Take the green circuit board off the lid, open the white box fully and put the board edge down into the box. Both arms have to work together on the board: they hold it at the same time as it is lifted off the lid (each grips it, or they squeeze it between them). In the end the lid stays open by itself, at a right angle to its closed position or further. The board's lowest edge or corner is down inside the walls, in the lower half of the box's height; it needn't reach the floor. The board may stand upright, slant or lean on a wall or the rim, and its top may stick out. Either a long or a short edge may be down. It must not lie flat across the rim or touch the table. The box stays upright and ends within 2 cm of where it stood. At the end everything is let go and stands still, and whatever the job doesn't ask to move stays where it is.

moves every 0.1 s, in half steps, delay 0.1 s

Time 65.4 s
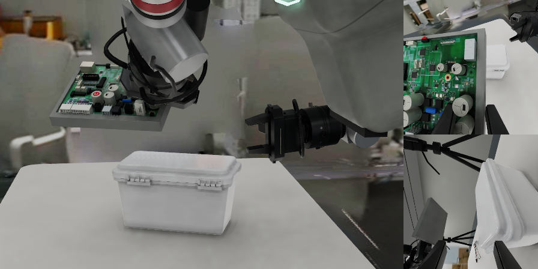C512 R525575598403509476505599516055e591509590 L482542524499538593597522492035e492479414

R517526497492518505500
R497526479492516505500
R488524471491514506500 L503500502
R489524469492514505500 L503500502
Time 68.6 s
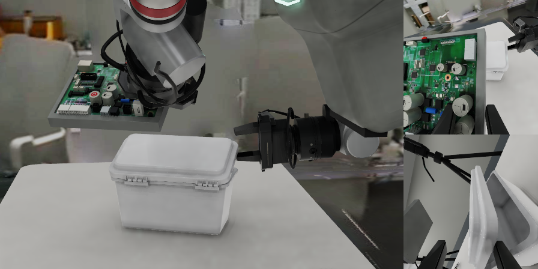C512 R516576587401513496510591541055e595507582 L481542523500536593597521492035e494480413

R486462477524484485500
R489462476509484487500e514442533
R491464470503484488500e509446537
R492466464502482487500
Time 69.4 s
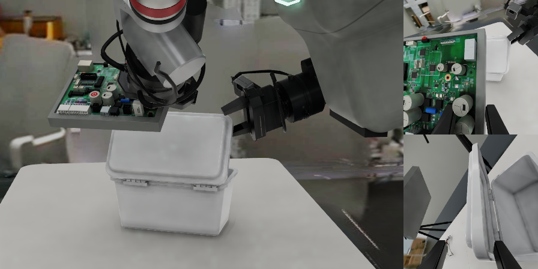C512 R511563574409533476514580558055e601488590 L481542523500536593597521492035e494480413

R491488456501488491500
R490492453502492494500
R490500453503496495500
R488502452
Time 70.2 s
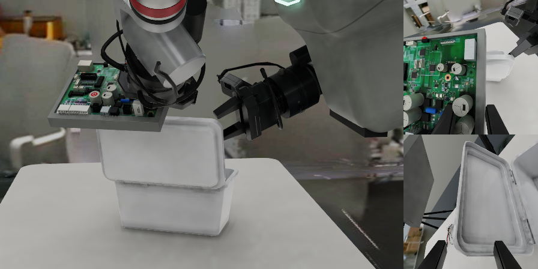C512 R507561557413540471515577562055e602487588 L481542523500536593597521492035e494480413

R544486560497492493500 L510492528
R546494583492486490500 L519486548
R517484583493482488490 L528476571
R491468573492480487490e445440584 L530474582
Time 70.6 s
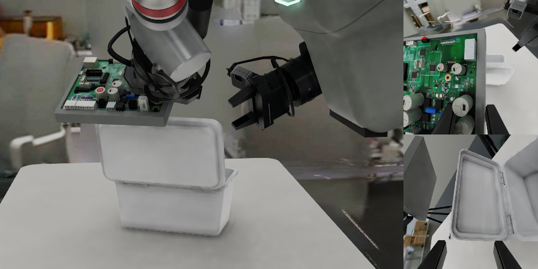C512 R515558570417542463514580559053e597476599 L484541530499536593598521493035e491481418

R457444555489480491495e435436577 L533472588
R436434547494480491500 L533476588
R426428540492480490500 L521488581
R429428539492480490500 L511500574
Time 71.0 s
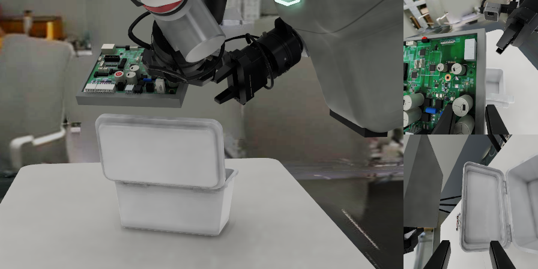C512 R505546581427545449513583554046e583462616 L490536548500536593598521492035e484484432

R430428541491480492500 L502510556
R431430543492482490500 L499512542
R437442531494484491500 L495510523
R444450516496486495500 L496506509
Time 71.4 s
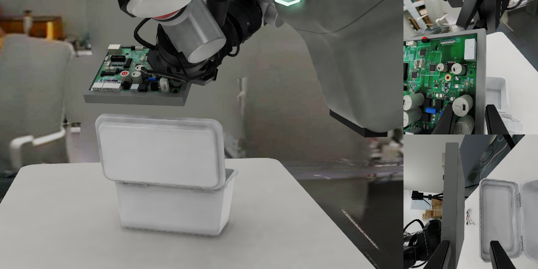C512 R490531589437545436512586549046e565449623 L491538559500536593598521492035e482487442

R466472504499494497500 L496502502
R484490495
R496498495
hold
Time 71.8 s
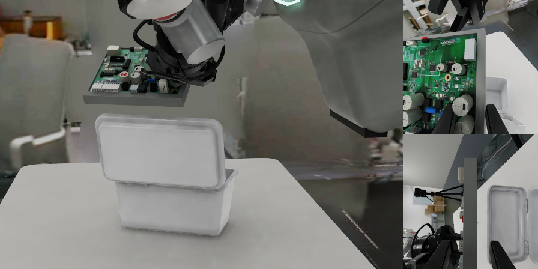C512 R484526589441545433511587548046e559445624 L490539560500536593598521492035e482488443

hold
hold
R495504497
R488506492
R479512481498498499500
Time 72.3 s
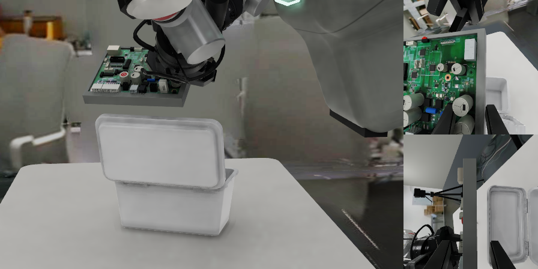C512 R483526589441546433512587549046e558446625 L490538560500536593598521492035e482488443

R473518475
R476516475
R480514475
R485510483
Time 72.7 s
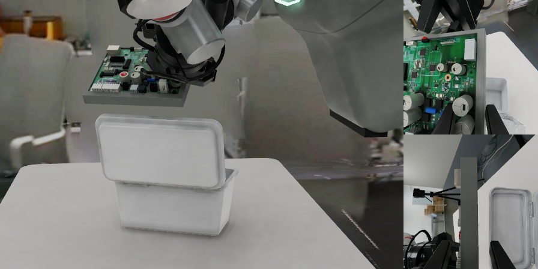C512 R479529585442546433512587548046e554448627 L490538560500536593597521492035e482488443

R490506489
R496504495500498500460
R499502497500498500460
R500500500500500500470
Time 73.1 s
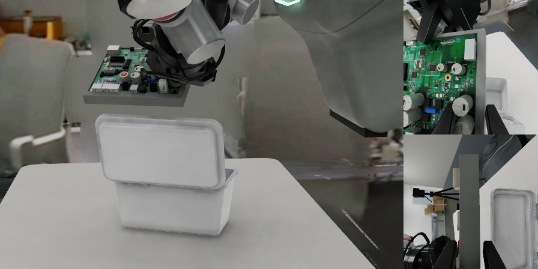C512 R477530583442545432512587548027e552450628 L490538560500536593597521492035e482488443

R500500500500500500478
R500500500500500500478
R500500500500500500478
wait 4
L500500500502502501522
L500500500502502501522
L500502500500500500518
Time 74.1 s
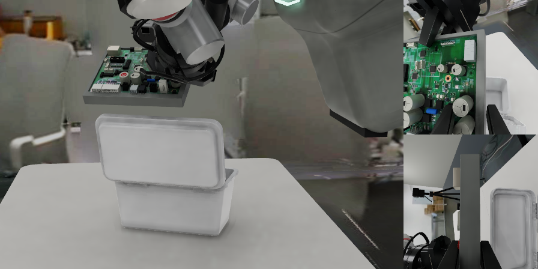C512 R477531583442546432512587548023e552450628 L490538560500535594597522492044e482488443

L501504498
hold
hold
hold
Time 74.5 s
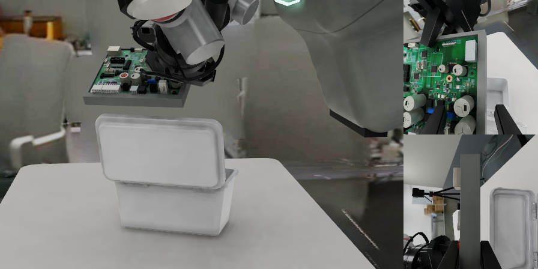C512 R477531583442546432512587548023e552450628 L490538560500535594597522492055e482488443

L502498494
L500496488
R502498501 L500486464
R502498504503500499490 L499478442
R512492518514502497490 L495478430
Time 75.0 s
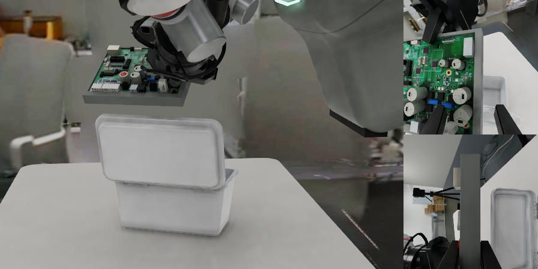C512 R477530583442546432512587548023e552449627 L491536555500535594597521492055e483486438

R521486526520502494490 L495478427
R532480542532504492490 L492484428
R538474551537504491490 L490488431
R540488552540504490490 L492494454
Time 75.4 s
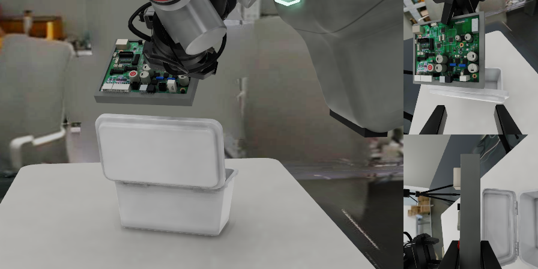C512 R482527589443559442516577562023e558441622 L490533540500535594597521492055e486480425

R538504548541502489490 L496496476
R529538536537502488490 L501498491
R524566525533502490490
R521584516530500491490
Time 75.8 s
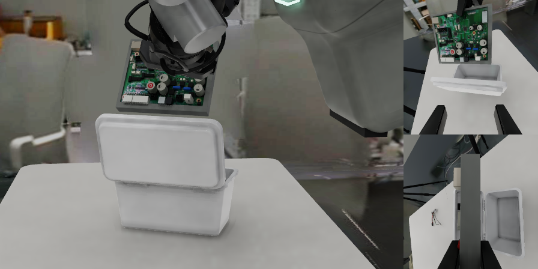C512 R488531599447576463523555580023e560432616 L489532535500535594597521492055e489477420

R516590513527500491490
R512576508522500493490
R509558504518498495490
R504534501511498498490
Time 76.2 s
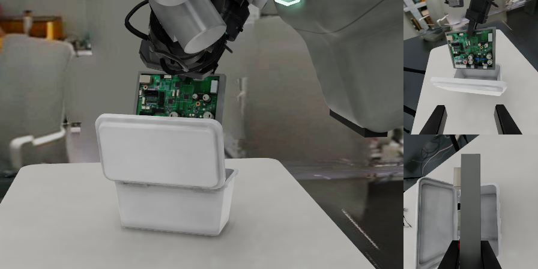C512 R492547602452585478526537589023e556440622 L489532535500535594597522492055e489477420

R501516498
R500506500
hold
hold
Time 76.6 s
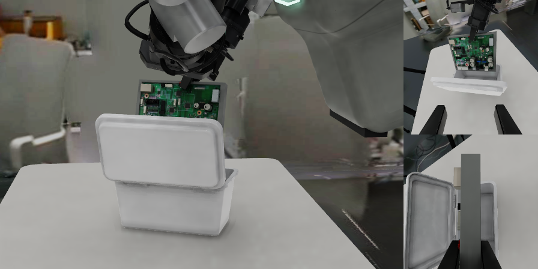C512 R492551601452586480526535590023e555443624 L489532535500535594597522492055e489477420

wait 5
R502508501
R502516504
R501542506501500498490
R501562506
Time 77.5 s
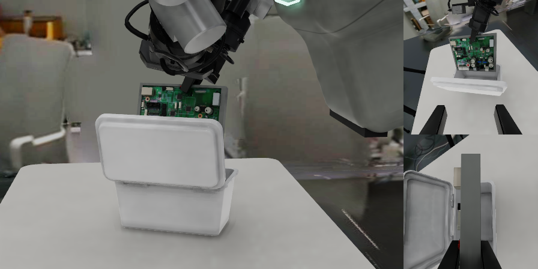C512 R492554603453586481526534590023e555446626 L489532535500535594597522492055e489477420

R501574503
R498578499
R497578498
R497576498
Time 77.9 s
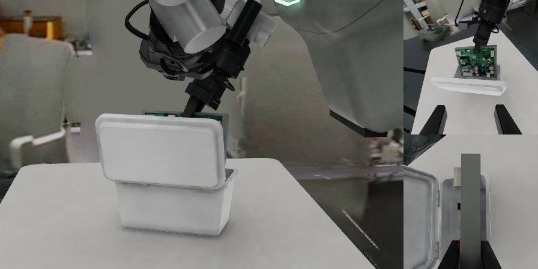C512 R493569604453587482526533591023e554461630 L489532535500535594597522492055e489477420

R497560498
R495544497
R497532498
R499528497
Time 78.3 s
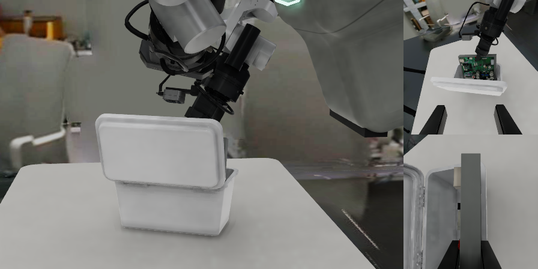C512 R493581604453586482526533591023e554473631 L489532535500535594597522492055e489477420

R499520497
R498512496
R499504497
hold
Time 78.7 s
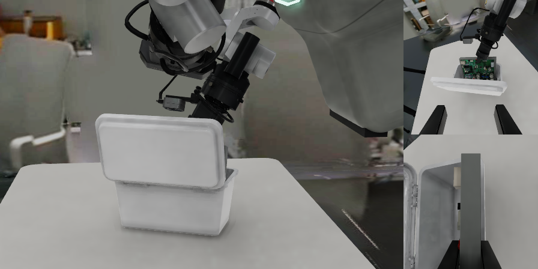C512 R493585604453586481525533591023e554477631 L489532535500535594597522492055e489477420

hold
hold
R500500500500500500524
R500500500500500500524
R500500500500500500519
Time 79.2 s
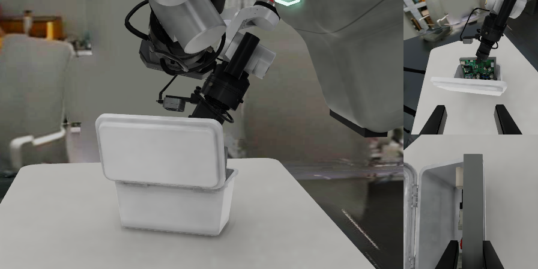C512 R493585604453586481525534591027e554477631 L489532535500535594597522492055e489477420

hold
hold
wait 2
R502498501
R503496499
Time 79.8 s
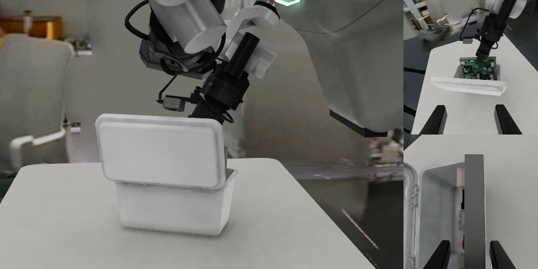C512 R492585604453586481525534591046e554477631 L489532535500535594597522492055e489477420

R509486501
R513474506
R521464509
R522456510
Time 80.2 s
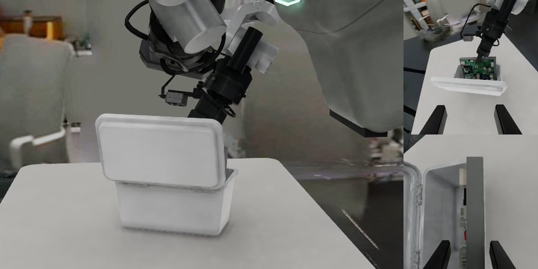C512 R494581604453586481525534591046e556472630 L489532535500535594597522492055e489477420

R522444510
R522436510
R522438510
R522442510
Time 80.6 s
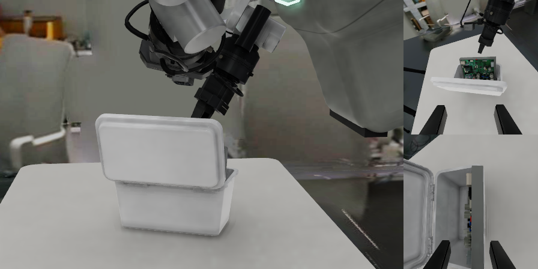C512 R498569606453586481525534591046e560461628 L489532535500535594597522492055e489477420

R514464507
R509484504
R503494499
hold
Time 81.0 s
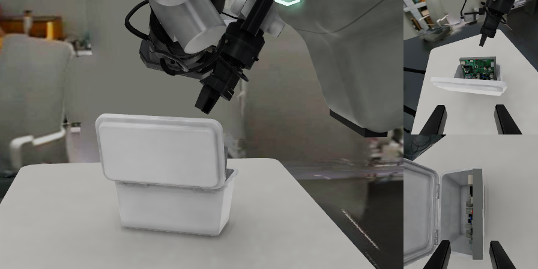C512 R501562607453586481525533591046e562453626 L489532535500535594597522492055e489477420

hold
hold
hold
hold
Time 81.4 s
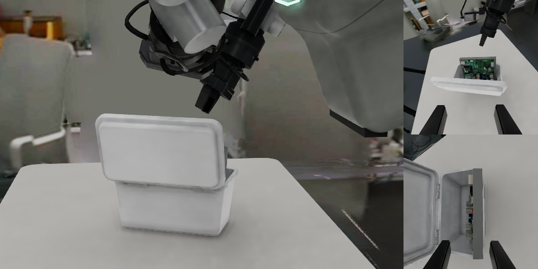C512 R501562607453586481525534591046e562453626 L489532535500535594597522492055e489477420

hold
hold
hold
hold
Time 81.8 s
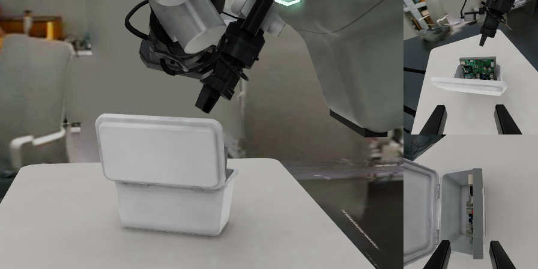C512 R501562607453586481525534591046e562453626 L489532535500535594597522492055e489477420

hold
hold
hold
hold
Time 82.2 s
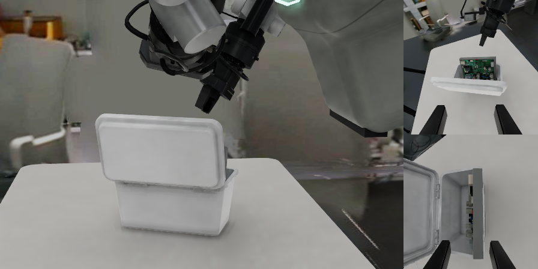C512 R501562607453586481525534591046e562453626 L489532535500535594597522492055e489477420

done
